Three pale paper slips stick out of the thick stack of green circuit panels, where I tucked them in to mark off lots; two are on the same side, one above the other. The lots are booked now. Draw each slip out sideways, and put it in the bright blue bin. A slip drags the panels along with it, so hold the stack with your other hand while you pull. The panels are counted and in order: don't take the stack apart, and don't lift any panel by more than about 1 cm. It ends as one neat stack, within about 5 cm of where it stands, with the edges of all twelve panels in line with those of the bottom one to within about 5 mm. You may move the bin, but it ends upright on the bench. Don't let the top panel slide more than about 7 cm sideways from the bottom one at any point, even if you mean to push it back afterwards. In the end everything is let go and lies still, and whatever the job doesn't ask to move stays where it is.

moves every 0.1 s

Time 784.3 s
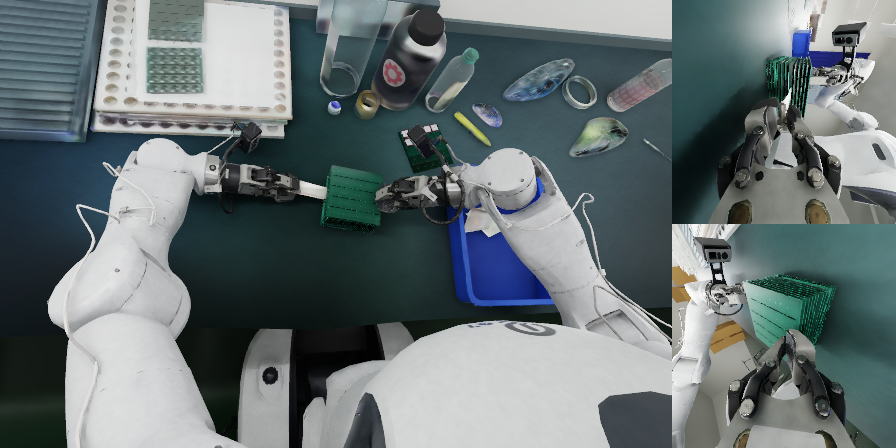C572 R549660311428569510569572491000e638625240 L510668317598521503521402502010e457606254

R506515495497501497500 L471493508500496502491
R507515495497501497500 L474485506501495504491
R507515495497501497500 L479480505500495506491
R507514495497501497500 L487473500500497508491e455474478
R507514495498501497500 L493471498499499509491e460470481
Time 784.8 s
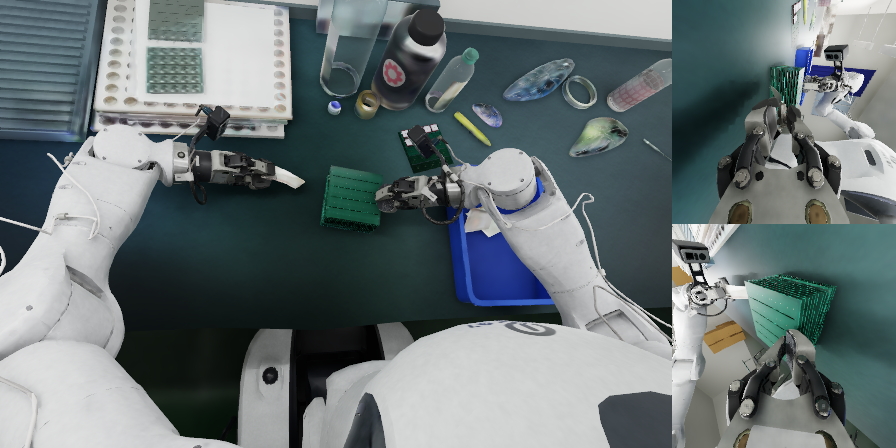C572 R549660311428569510569572491000e638625240 L498659320594531512531405505010e443599247

R507515495498501497500 L498481495500501505491
R506514495497501497500 L502492498
R506514495497501496500 L503500498
R507514495497501496500 L503500499
R507514495498501497500 L503500499
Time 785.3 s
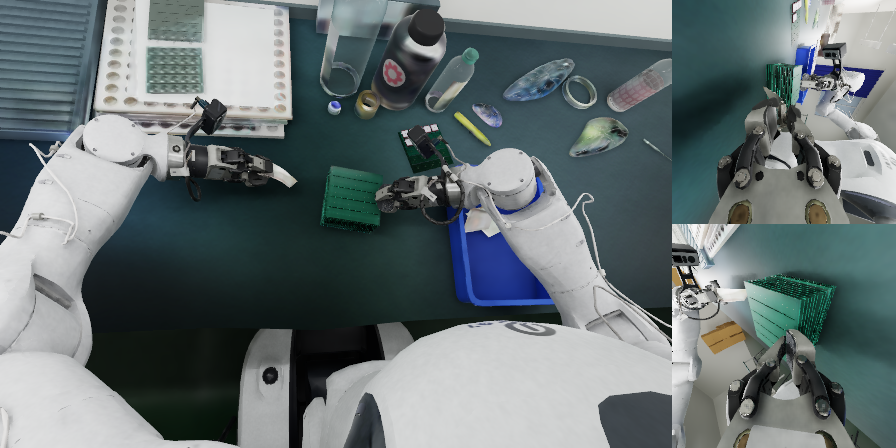C572 R549660311429569510569572491000e638625240 L497656320593534512534406504010e438595244

R506514495498501497500 L503500499
R506514495498500497500 L502500499
R506514495497500497500
R507514495497501497500
R507514495497501497500
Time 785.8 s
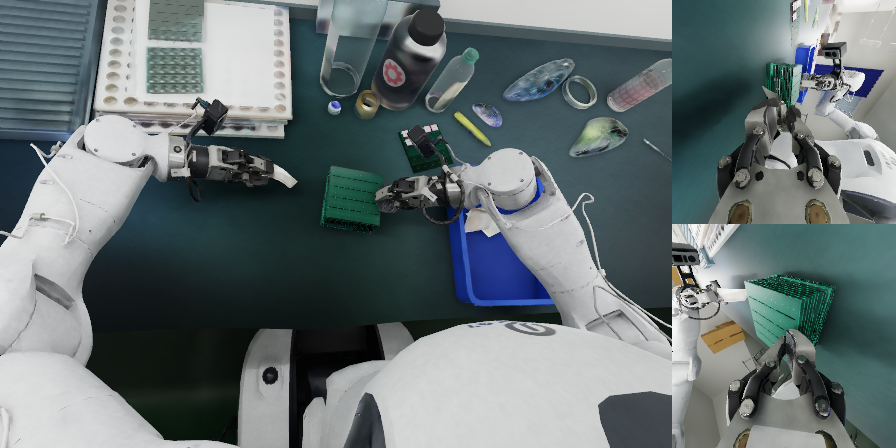C572 R549660311429569510569572491000e638625240 L498656320593534512534406504010e438595244

R506514495497501497500
R506514495497501497500
R504505497498501497500 L500495500
R501497499498501497500 L500490500
R504488498498500497500 L498477500
R507479498 L497466501
R520471497501504501500 L512459498
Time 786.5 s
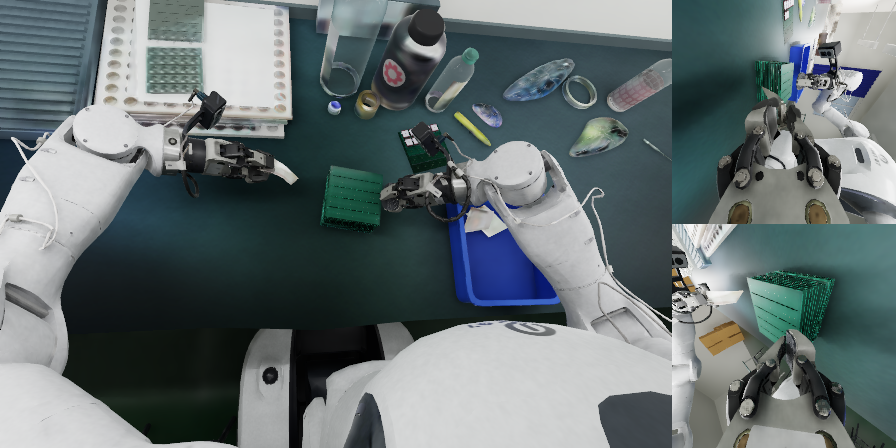C572 R550656310431572509571569489000e639624242 L498649319593534511533406505009e435591242

R533467496502507502500 L528457495501500501491
R547467493501510502500 L551473487501502502491
R554465491501511502500 L563490483501502502491
R562471491502512502540 L570500479500502502491
R566478491502512503540 L570502478
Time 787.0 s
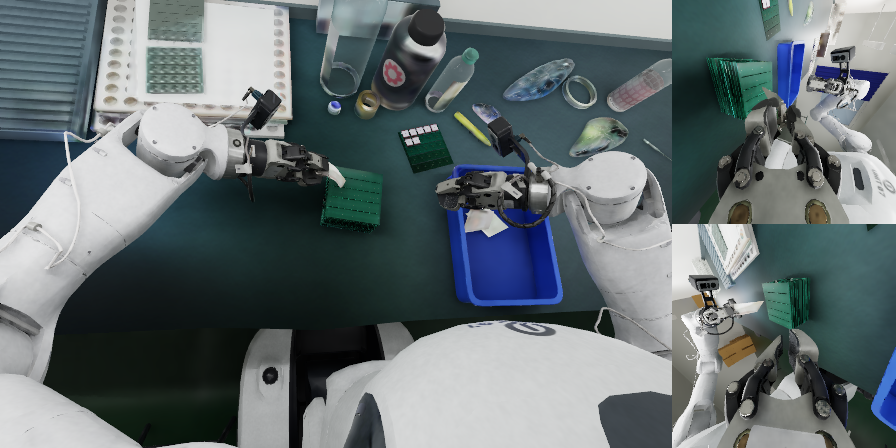C572 R576638308430567524564574478018e654619226 L525639314592538512537407505009e433590240

R570487491501512502540 L570501479500502501491e518523506
R571491491500512502532 L570501479500502502491e523527509
R571494491500512502519e507489455 L571499482
R571495492501513502509 L570499482500501501491
R571494492501513503500 L570501480
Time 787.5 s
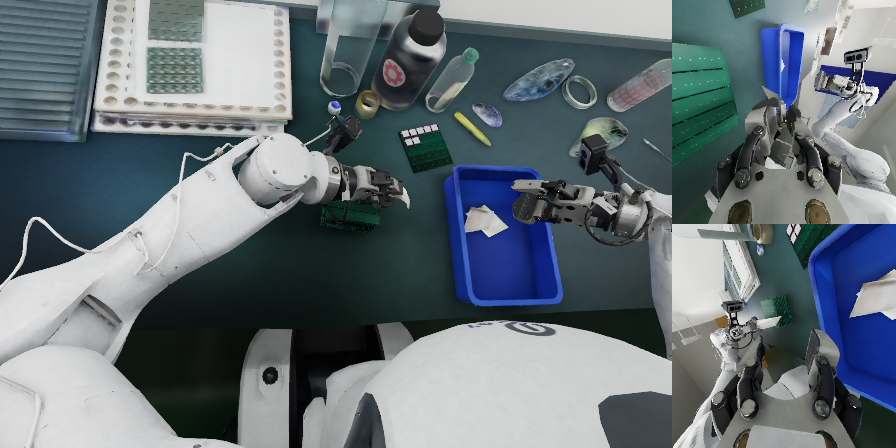C572 R607632305433563539556577470059e660614207 L556641307590541512541409506009e443600245

R571494492500513503500 L570500481500502501491
R568495493500512503500e505486476 L570500482500502502491
R563494494501511503500e508484480 L569500483e551525511
R552497494500509501500 L569501483500501502491e555524507
R542497495500508501500 L569502482
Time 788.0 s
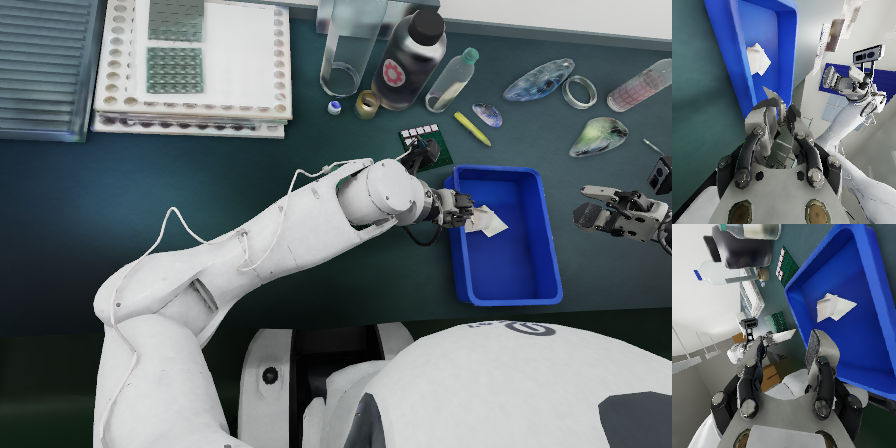C572 R640629303439559553544581461059e662609195 L595642298589545510544410505009e469612253

R527498496500505501500 L568509483500501503491
R517499497500503501500e509486493 L565519484500501506491
R507500498e511484493 L553533490500502509491
R503502498 L541544494499502511491
L524546500499501511491e542496500
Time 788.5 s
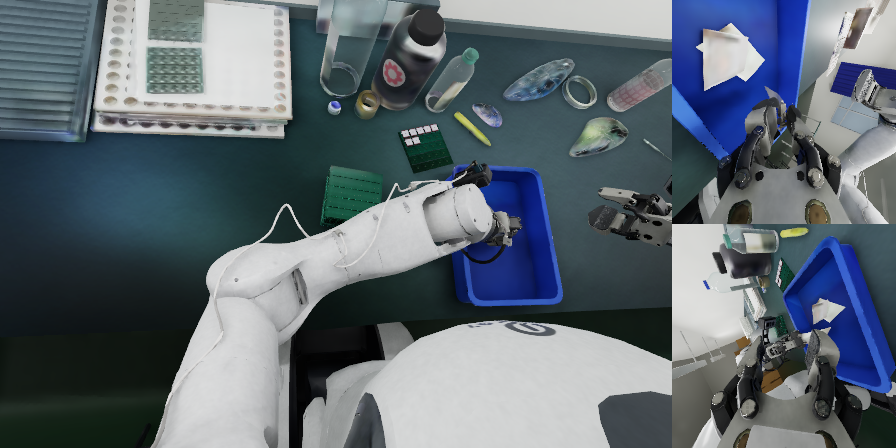C572 R646628302440558555542581460059e664605193 L622656293583556507556417505009e496614257

L516540500500502510491e534496498
Re507490497 L508528501499501506491
Re508488497 L504518501499501504491
R500502498 L500509502500500502530
L498502502501500501530
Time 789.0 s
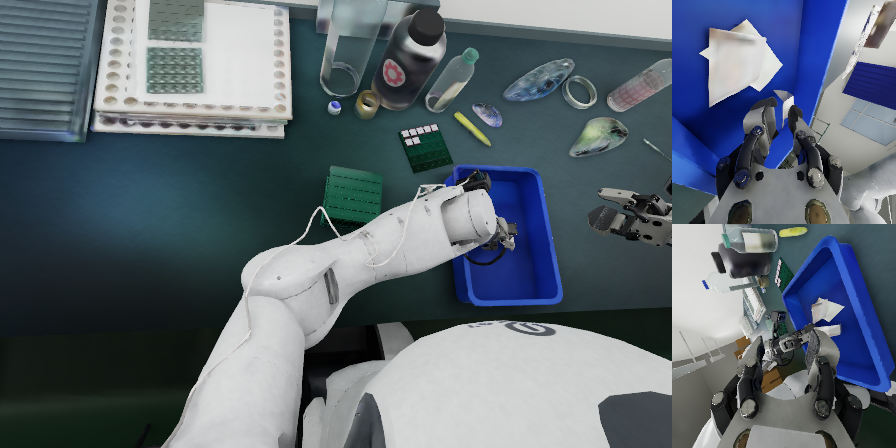C572 R646628302440559555542581459059e666603192 L625666293578562505562422505023e505612257

L498500501501500500524
L498500501500500500506
L499501501
hold
hold
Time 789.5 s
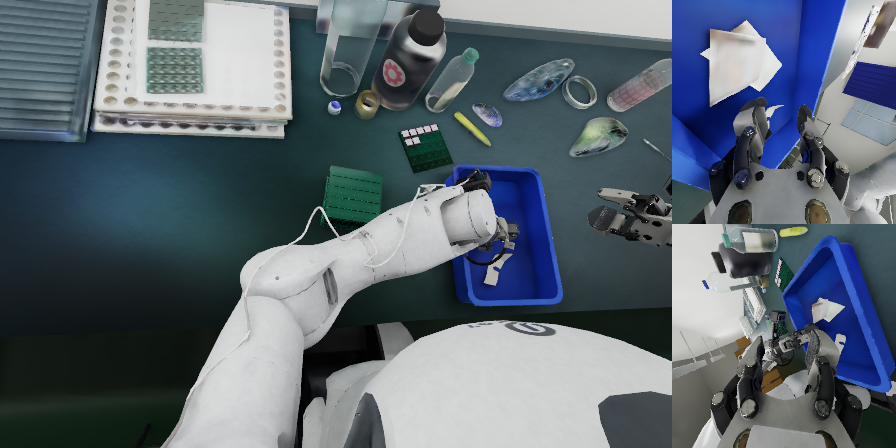C572 R646628302440558555542581459059e666602192 L625666293578562506562422505038e504612257

hold
hold
hold
hold
hold
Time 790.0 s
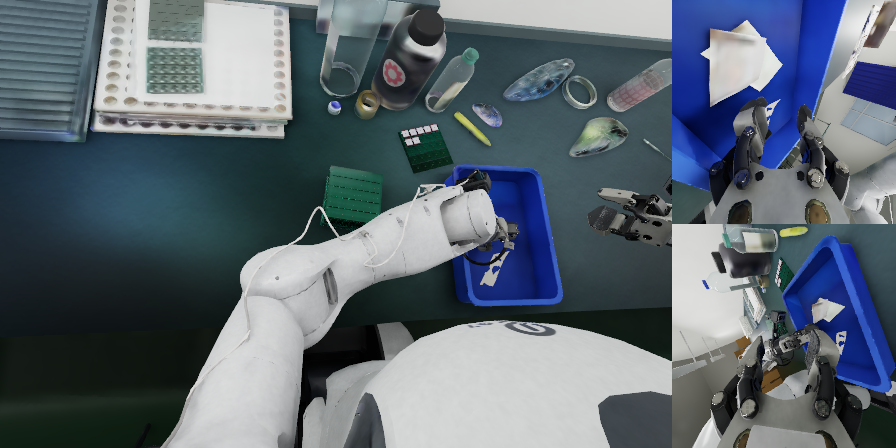C572 R646628302440558555542581459059e666602192 L625666293578562505562422505038e504612257

hold
hold
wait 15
L496497500
L492494500500500498500
L482484500501500495522
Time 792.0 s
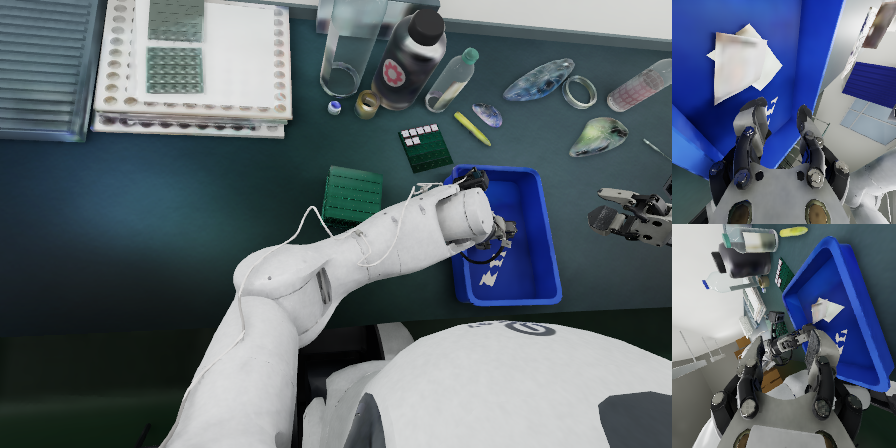C572 R646628302440558555542581459059e666602192 L622664293579561506561421505041e500613257

L475477497500500492522
L470464497500500489515
L469455496501500488500
L474455497501500489500
L478461496500501490500
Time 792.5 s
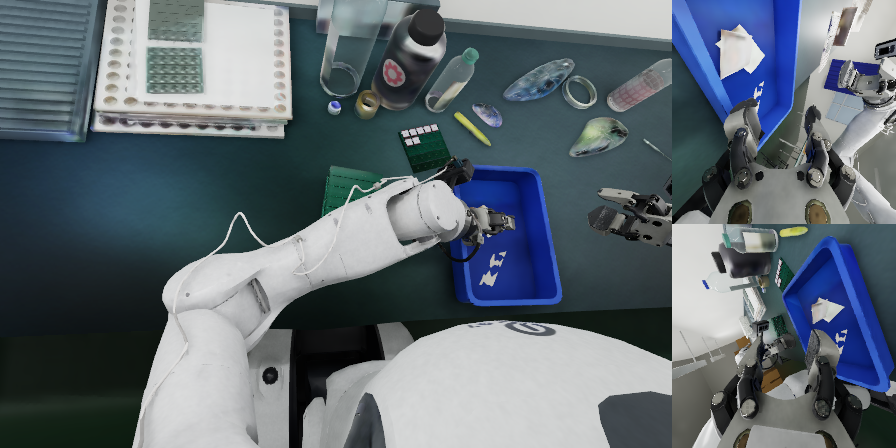C572 R646628302440558555542581459059e666602192 L609648293587548507548412504059e482616254

L486474497500501493500
L490484499501500496500e490503492
L497492497e497504494
L499496498
L500499498
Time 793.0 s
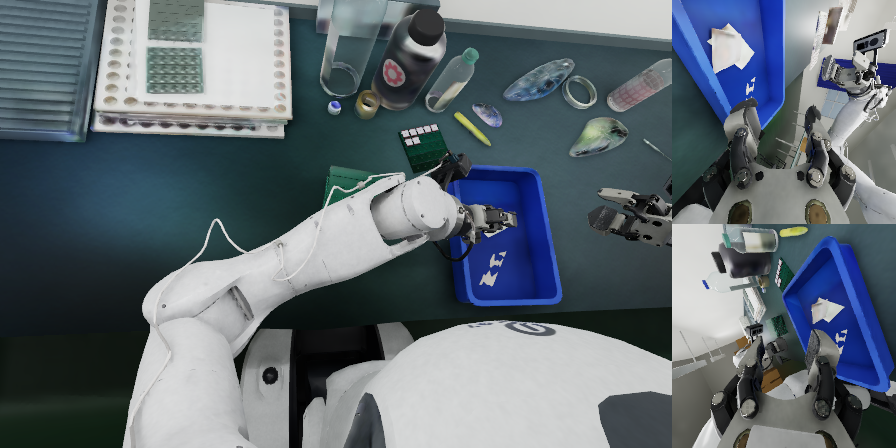C572 R646628302440558555542581459059e666602192 L605641292591542507542409503059e477617251

hold
hold
L501499498
hold
hold
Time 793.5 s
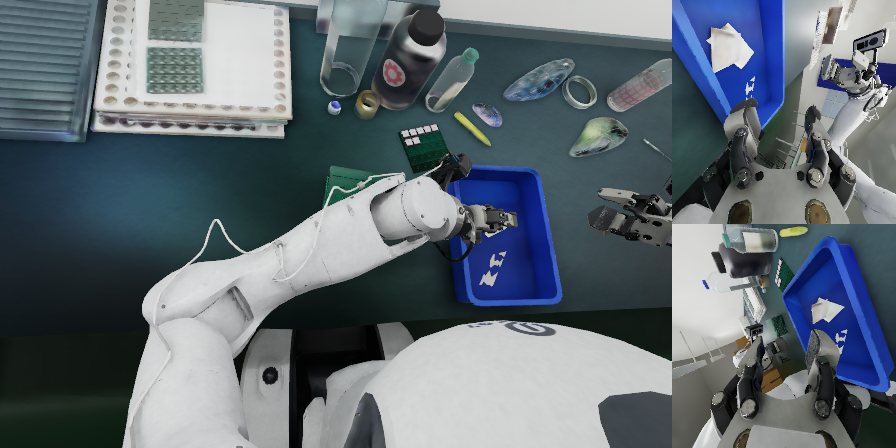C572 R646628302440558555542581459059e666602192 L605640292591542507542409503059e477617251

hold
hold
hold
hold
hold
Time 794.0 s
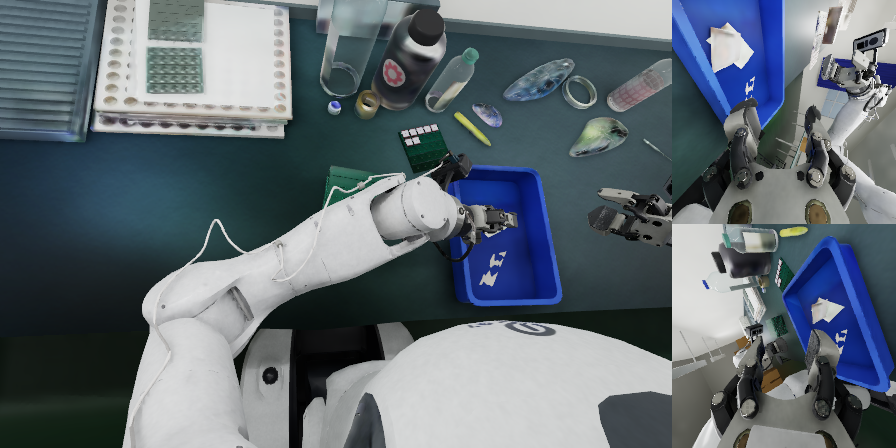C572 R646628302440558555542581459059e666602192 L605640292591542507542409503059e477617251

done
